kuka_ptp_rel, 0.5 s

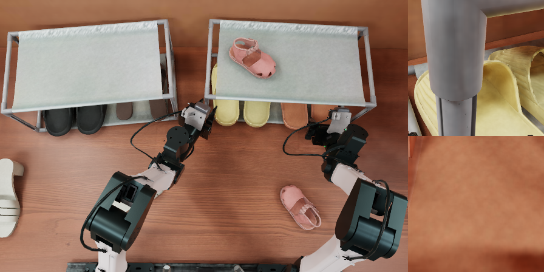R joints -21 118 54 28 -14 -10, 476 -393 30, 81 -6 -58, -8 -100 -2, 92. L joints -27 122 56 58 3 1, 493 -2 124, 86 -48 -14, -49 -87 1, 45. Camera 152 6 969, 28 0 -96, 1 -100 0

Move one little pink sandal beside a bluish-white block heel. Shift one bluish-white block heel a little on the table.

R: PTP_REL {A1 -0.26, A2 -1.24, A3 -1.38, A4 0.22, A5 -0.21, A6 -0.15}
R: GRIP(93.2)
L: PTP_REL {A1 -0.13, A2 -1.11, A3 -1.71, A4 0.91, A5 -0.14, A6 -0.01}
L: GRIP(45.1)
